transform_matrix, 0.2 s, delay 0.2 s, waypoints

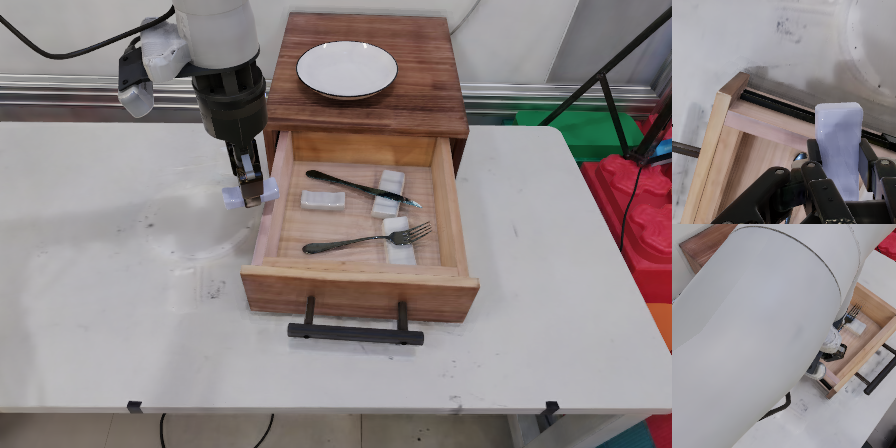R 465 68 169, 1 0 -100, 74 68 0, 31. Camera 113 -214 622, 59 25 -77, 41 -91 1
matrix: -0.676 0.737 0.007 0.465 0.737 0.676 -0.003 0.068 -0.007 0.003 -1.000 0.169; gripper: 0.031

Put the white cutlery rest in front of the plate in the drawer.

matrix: -0.506 0.862 0.004 0.509 0.862 0.506 0.003 0.027 0.001 0.006 -1.000 0.164; gripper: 0.000
